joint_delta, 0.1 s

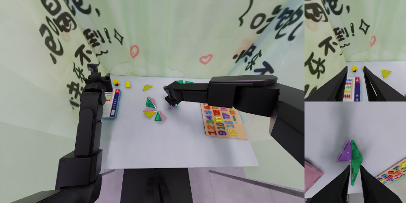R joints -55 18 100 -71 -69 -33 73, 530 -127 38, -7 -24 -97, 50 -85 17, 26. L joints 0 -10 2 111 1 1 -34, 574 266 276, 98 8 -20, 5 -99 -15, 40. Torso joints 30. Base. Camera 219 25 627, 50 1 -87, 0 -100 -1

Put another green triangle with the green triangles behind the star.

R500499500501500503500484 L500500500500500500500499
